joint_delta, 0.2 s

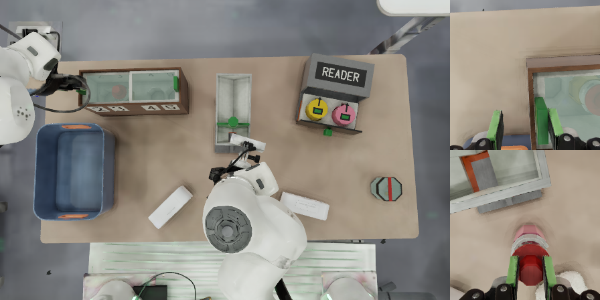R joints 33 4 13 -118 -16 127 73, 449 -25 131, 23 -7 -97, -30 -96 0, 23. L joints -20 18 24 -98 -9 126 7, 695 421 151, 20 0 -98, 1 -100 0, 44. Camera 457 -1 845, 8 1 -100, -2 -100 -1

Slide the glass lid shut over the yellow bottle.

R500503500495497507503478 L502500501501501499503501
